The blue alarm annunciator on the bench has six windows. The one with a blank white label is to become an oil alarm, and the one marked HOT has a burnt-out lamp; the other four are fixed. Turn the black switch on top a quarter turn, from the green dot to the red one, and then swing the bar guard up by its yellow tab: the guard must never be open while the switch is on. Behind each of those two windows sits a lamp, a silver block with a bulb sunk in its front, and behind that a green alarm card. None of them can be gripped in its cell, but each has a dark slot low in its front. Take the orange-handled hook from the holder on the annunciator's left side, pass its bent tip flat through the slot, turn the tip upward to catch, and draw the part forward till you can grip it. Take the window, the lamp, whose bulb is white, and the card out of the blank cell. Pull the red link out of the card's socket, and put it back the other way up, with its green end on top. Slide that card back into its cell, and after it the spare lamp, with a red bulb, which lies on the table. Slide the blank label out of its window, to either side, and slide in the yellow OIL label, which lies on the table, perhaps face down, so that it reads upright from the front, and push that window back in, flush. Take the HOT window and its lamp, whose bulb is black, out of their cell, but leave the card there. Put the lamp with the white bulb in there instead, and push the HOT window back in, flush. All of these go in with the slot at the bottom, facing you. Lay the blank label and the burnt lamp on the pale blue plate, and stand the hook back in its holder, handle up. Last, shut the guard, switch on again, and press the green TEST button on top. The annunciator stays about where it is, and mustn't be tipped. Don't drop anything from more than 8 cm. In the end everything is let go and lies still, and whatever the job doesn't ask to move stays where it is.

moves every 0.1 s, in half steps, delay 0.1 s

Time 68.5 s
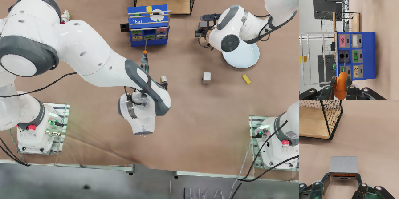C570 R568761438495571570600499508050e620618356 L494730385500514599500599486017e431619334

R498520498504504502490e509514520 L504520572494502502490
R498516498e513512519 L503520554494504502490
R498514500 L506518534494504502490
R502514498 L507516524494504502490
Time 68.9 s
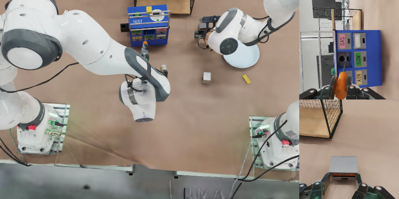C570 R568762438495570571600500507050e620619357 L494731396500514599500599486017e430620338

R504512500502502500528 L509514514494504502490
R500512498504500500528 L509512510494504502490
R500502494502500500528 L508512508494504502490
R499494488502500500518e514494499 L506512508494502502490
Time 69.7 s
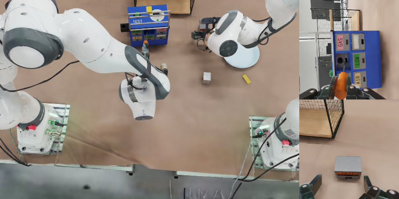C570 R567761436494569572600501507077e623618357 L494733397501516599499599484017e430620339

R486404433498502498500 L502502504
R465404418496502498500 L500500500
R432402402494502498500
R406400393494500498500 L500498496
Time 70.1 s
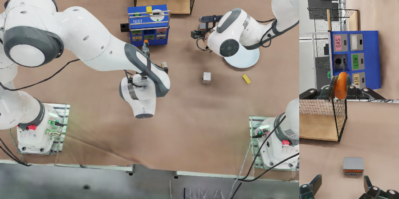C570 R563750429495570572600500507077e623611347 L494734398500517598498598483017e430620340

R384396395494500500500 L500498496
R372392401494498500500 L500498496
R369390417494500500500 L500498496
R366390432494500500500
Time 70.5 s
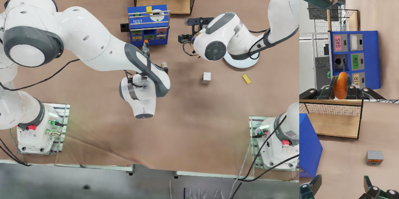C570 R545738413495573568600499508077e620606335 L495734398501518598498598482017e430620340

R357390450
R346392463494500502500
R339404483494502502500
R334416498492502502500
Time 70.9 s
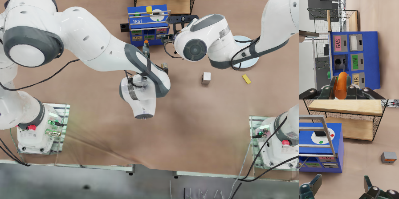C570 R525722404496574567600498508077e617604329 L495734398501518598498598482017e430620340

R349444515490502503500
R365474526488502503500
R401500528488502503500
R433512524488502503500
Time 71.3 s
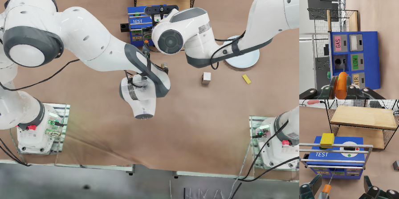C570 R506711405495573568600498508077e612607332 L495734398501518598498598482017e430620340

R457514513488502503500
R470506506492502502500
R478498501494502502500
R482494499
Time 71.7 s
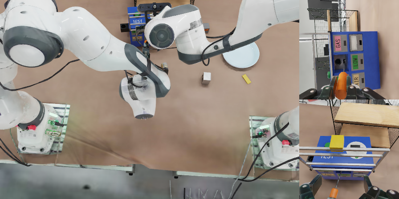C570 R502713407495575566600499508077e609610337 L495734398501518598498598482017e430620340

R482494499
R482494499
R484496499
R488500501
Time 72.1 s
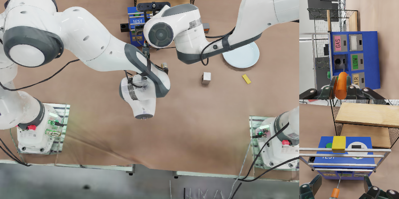C570 R501712407495575565600500508077e609610338 L495734398501518598498598482017e430620340

R494504502
R498506504
R500504502
hold
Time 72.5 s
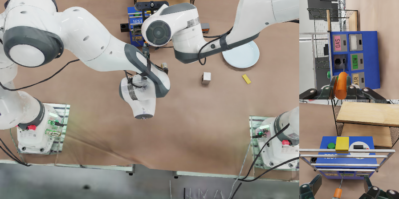C570 R499712407495576564600500507077e608611338 L495734398501518598498598482017e430620340

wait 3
L500498502
L498498504
L498498506
L498500508
L499500512
L499500514
L499500518
L499500522
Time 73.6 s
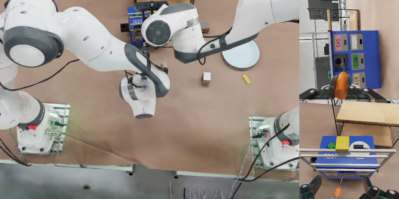C570 R499713407495576564600500507077e608611338 L494733398500517599498599483017e430620340

L499502520
L501502516
L501502512
L503502512
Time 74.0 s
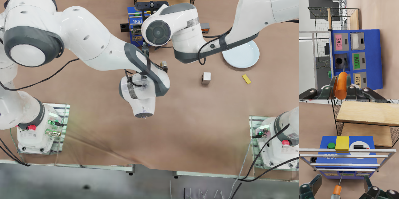C570 R499713407495576564600500507077e608611338 L494733400500516599498599484017e430620340

L503502512
L503502512
L503504510
L502504508
L502502504
hold
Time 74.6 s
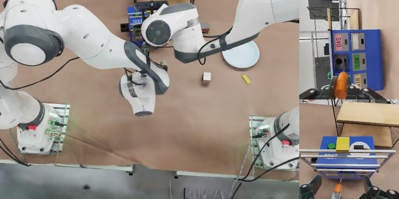C570 R499712407495576565600500507077e608611338 L494733401501517599498599483017e429620341

R504502500
R504502500
R504502500
R504502500
R504502500
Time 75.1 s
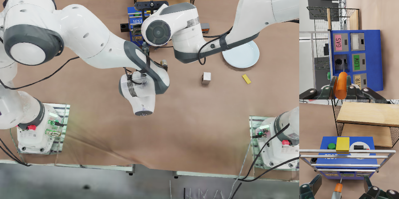C570 R499712407495576565600500507077e608611338 L494734401501517599498598483017e429620341

R504502500 L500500498501498490490
R504502500 L500502498501498482490
L500504498499494454490
L500506498498492432490
L498508498497488408490
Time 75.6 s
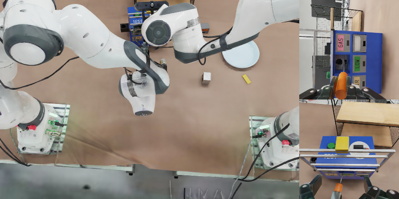C570 R499712407495576564600500507077e608611338 L495734401501517598511598483017e429620341

L496510498496486394490
L494510498495484384490
R498500500 L494510498495484380490
R498514502 L494510496495486386490
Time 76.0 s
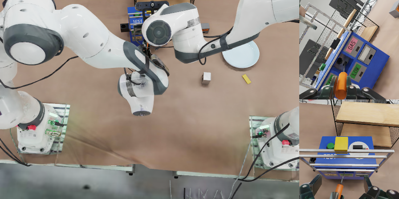C570 R500712407495576565600500507077e608611338 L495735401504518598560578484017e429620341

R498528504 L494508494496486392490
R497556510 L495506488497490416490
R493580518 L497506482498492436490
R485600525 L498504470500494462490
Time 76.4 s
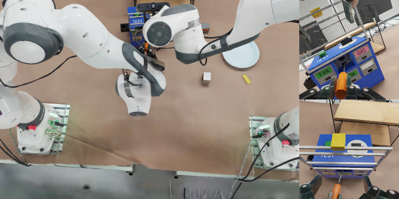C570 R501715407497577564600498507077e608611339 L495736400507518598592538487017e429620342

R478616529 L498502460501496478490
R472610530 L497502452501498488490
R468596530 L499502442502498494490
R464570530502498506500 L499502440502496496490
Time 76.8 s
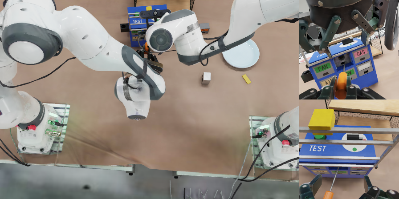C570 R504728410497577564600497507077e606615344 L496736397509518598595527487017e429620341

R460550532502498506500 L499502442502496496490
R460534528502498506500 L497502452504494496490
R461526524504500506500 L496504462504494496490
R463522518504498506500 L494504472502494496490
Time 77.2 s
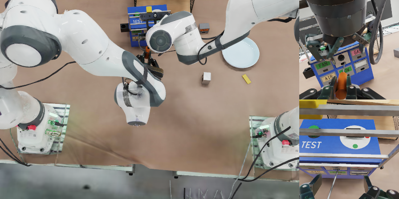C570 R503734413497578563600498507077e604619348 L496735391509518598595527486017e429620339

R465520514504498506500 L493506480502494496490
R467520512504498506500 L493506484502494496490
R467518512504500506500 L493506484502494498490
R467520512504500506500 L493506484502494498490
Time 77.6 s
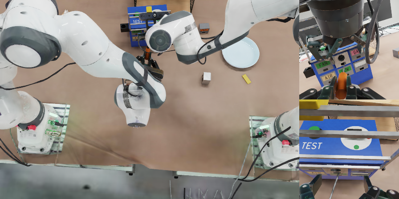C570 R503734413497577563600498508077e603620348 L496735390509518598595527486017e430620339

R471520510 L493506486502494498490
R478518507 L494506492
R488510507 L496508498
R498502504 L498506504
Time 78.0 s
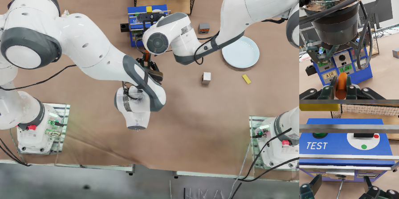C570 R499737414495576564600500508077e601622350 L496735387508517598596526487017e430620338

R502494502 L500506504
R506490500 L502504504
R506490498 L502502504
R508492498
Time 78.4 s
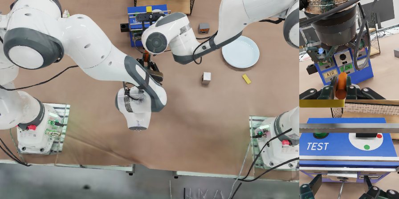C570 R498737415495577564600500508077e600623351 L496736387507517598596525489017e431621339

R508492498
R508492498
R508492498
R508494498
R508496496
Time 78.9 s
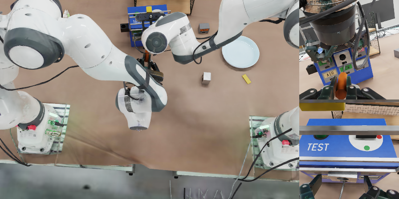C570 R498737415495576564600500508077e600623350 L496736387507517598596525489017e431621339

R508498496
R510500495
R508502496
R506502498
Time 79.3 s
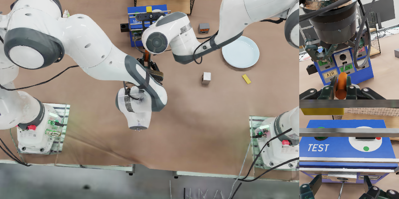C570 R498736415495576565600500508077e601623350 L496736388507517598596525489017e431621339

R504500498498500500460
R502500500498500500460
R502500500498500500460
R500500500498500500474
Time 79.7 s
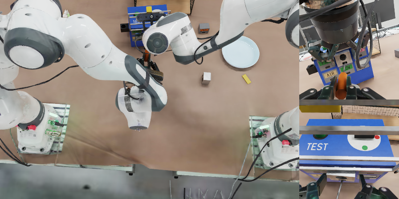C570 R499736414494576565600500508056e601622350 L495736388507517598596525489017e431621339

R504502504500502498486 L498500500500502508490
R504502504500502498486 L496500502501504514490
R504502504500502498486 L494498502500506538490
R504502504 L492496502501508558490
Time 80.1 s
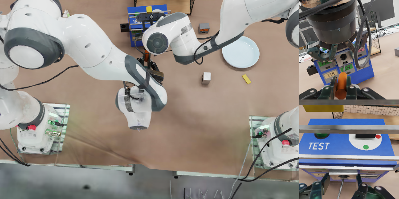C570 R498736414494576564600500509050e601622350 L495736388507517598595530489017e431621339

R504502504 L490494503503512584490
R504502504 L490490501502514602490
R504502504 L492488500503514612490
R504502504 L492486500503514616490
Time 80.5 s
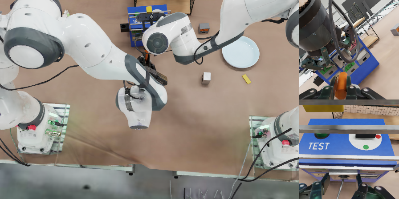C570 R498736414494576564600500509050e601622350 L495736388505517598573567484017e431621339

R504502504 L492486498503512612490
R504502504 L492486498502512608490
R504502504 L494488496503510588490
R504502504 L494490496502508568490
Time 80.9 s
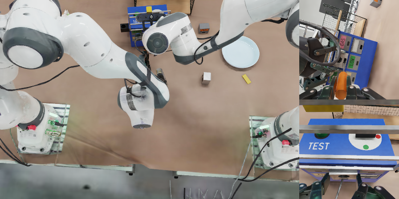C570 R498736414494576564600500509050e601622350 L494735389502518598523596482017e431621339

R504502504 L494492492502504542490
R504502504 L493494488501502524490
R504502504 L495494480501500512490
R504502504 L496494472
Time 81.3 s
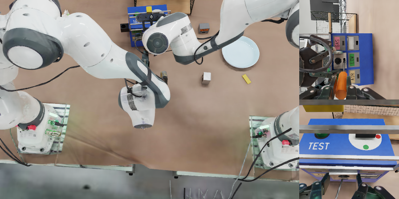C570 R498736414494576564600500509050e601622350 L494734389502517599500599483017e431621338

R504502504 L500494466
R504502504 L504494460
R504502504 L506494460
R504502504 L508496463
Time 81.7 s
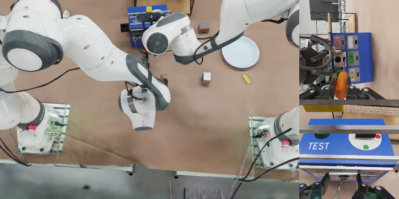C570 R498736414494576564600500509050e601622350 L494734386501517598499598483017e431621337

R504502504 L507494476
R504502504 L505492486
R504502504 L504490492
R504502504 L504490494
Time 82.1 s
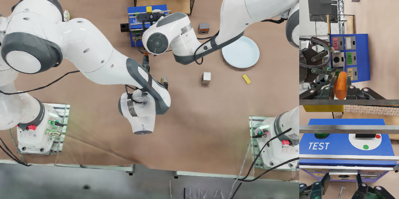C570 R498736414494576564600500509050e601622350 L495735383502518598498598482017e432621336

R504502504 L504490494
R504502504 L504490494
R504502504 L502492494
R504502504 L502496496
R504502504
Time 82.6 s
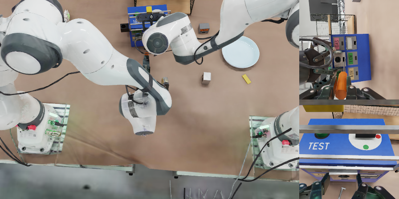C570 R498736414494576564600500509050e601622350 L495733382501517598498598483017e432621335

R504502504
R504502504
R504502504
R504502504
R504502504
R504502504
R504502504
R504502504
R504502504
R504502504 L500498498
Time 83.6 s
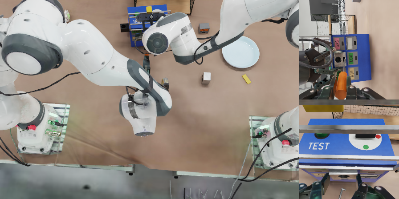C570 R498736414494576564600500509050e601622350 L495733382501517599498599483017e432621335

R504502502 L498498494
R504502498 L497498488500498498490
R506502492 L497498482
R505502490 L499498480
R507502484 L501498476
R507502478 L500498474502498500490
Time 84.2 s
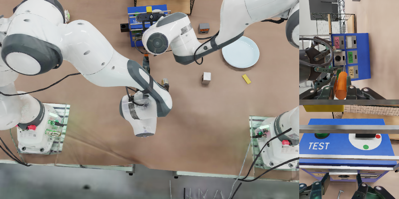C570 R498736414494576564600500509050e601622350 L495733380500517598498598483017e432621335

R506502474 L501498476
R506502470 L501500478
R508502467 L501500480
R508502465 L501500484
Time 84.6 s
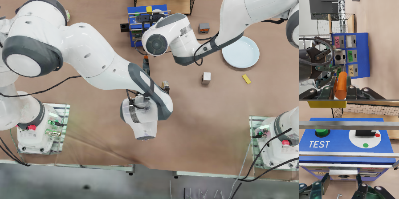C570 R498736413495576565600499508050e601622349 L495733378499517599498599483017e433622334

R508502463 L501498488
R508502463 L501498490
R506502468 L500498492
R506500474 L500498494
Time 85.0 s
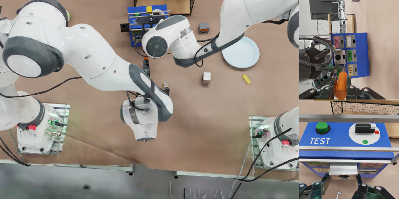C570 R499736411495576564600499508050e601621349 L495733377499517599497599483017e433622333

R507500478 L500498494
R505500482 L500498496
R503498484
R503498486
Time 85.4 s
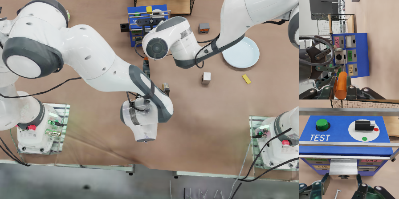C570 R499737409496577564600499508050e601621348 L495733376499517599497599483017e434622333

R497492490
R492488492
R488486497
R488490497
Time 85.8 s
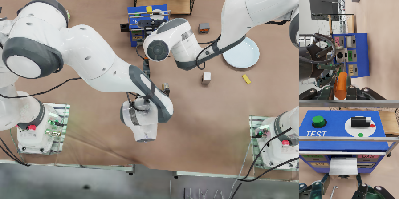C570 R501737408497577564600499507050e601620348 L495733376499516599497599484017e434622333

R490496499
R494502498
R496506500
R496506502
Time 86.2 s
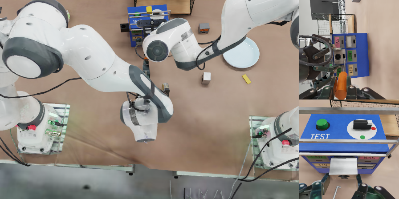C570 R500736408496576565600499507050e601620347 L495733376499516599498599484017e434622333

R496506500
R496504500
R496504498
R498504500
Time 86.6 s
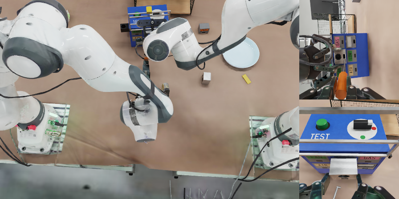C570 R500736408496576565600499508050e601620347 L495733376499516599498599483017e434622333

R498504500
R498504498 L490498497
R498504498 L482498493
R507504488 L459494484
R517506479498504500490 L439490478
R553508473498512500490 L430486476
R584504469500520500490 L433478478
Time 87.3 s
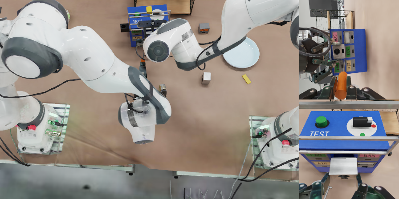C570 R501737406496577564600500507050e602619346 L490735374497517598498598483017e433622333

R633500474500532498490 L451472487
R673494484502540496490 L470472494
R700488494504548496490 L482474499
R712486500506550496490 L490480501
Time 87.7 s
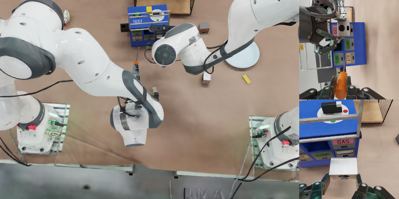C570 R516741403505579561600500492050e605616344 L484734372498516599498599484017e431619331

R714486502508552496490 L492484500
R712488502508552496490 L492486500
R708490500508554496490 L492486500
R706490500506554496490 L492486500
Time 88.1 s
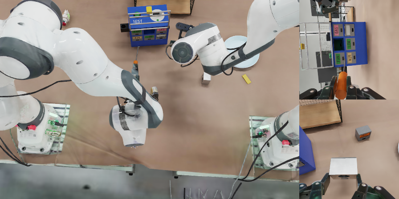C570 R545743403522579557594499466050e613609338 L483733372498516599498599484017e430618331

R702492502508554496490 L496490500
R700494502508554496490 L498496500
R698498502508554496490
R696502501508556498490 L500506500
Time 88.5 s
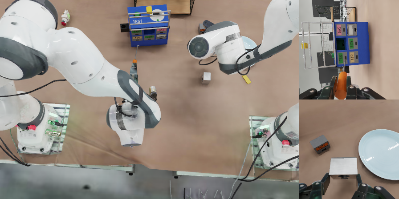C570 R574746404538578549580498440050e620605333 L482731372499516599498599484017e428617330

R690508501506548498490 L502506500
R684514501506542498490 L502506500
R652516499506528500490 L502506500
R624516501506516500490 L502504500
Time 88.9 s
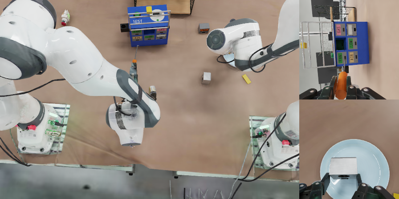C570 R603750404551577538561498421050e625603332 L482731372499516599499599484017e428616330

R578506501506504500490 L502504498
R546496503 L502504498
R518488505506494500490 L502504500
R506484506506494498490 L502504500
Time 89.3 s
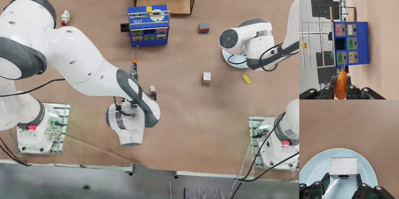C570 R615753404553578534555498417050e628603333 L482731372499516599499599484017e428616330

R504482508506494498490 L502504500
R504482508506494498490 L502504500
R504482508506494498490 L502504500
R504482508506494498490 L502504500
R504484506506494498490 L502504500
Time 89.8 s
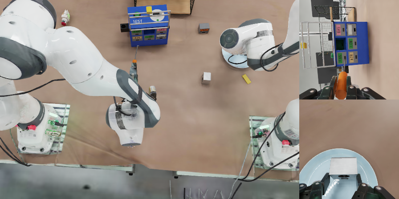C570 R615753404553578534556499417050e628603333 L482731372499516599499599483017e428616330

R504488502504496498490 L502504500
R504492500 L502504500
hold
hold
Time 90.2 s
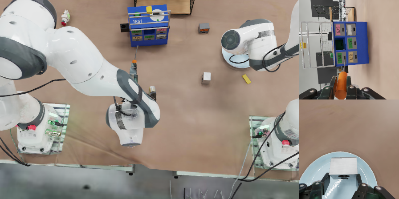C570 R616751405553576537557500418050e628602331 L482732372499517599498599483017e428616330

L504500500
R496504500
R498504500
hold
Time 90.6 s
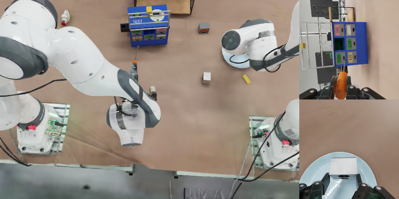C570 R616751405553576537558500418050e628602330 L482732372499517599498599483017e428617330

hold
L498496502
L498496502
L498496502
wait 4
R498508500 L512506503
R498514498 L524512507
R496528496500504502490 L561530516
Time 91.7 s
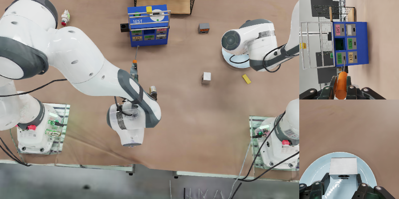C570 R616751405553576537558500418050e628602331 L483732372499517599499599483017e429617331

R494540494 L594546527500504500490
R494550494500506502490 L627564547
R492556494500506502490 L644578562500506500490
R490550501 L626576571
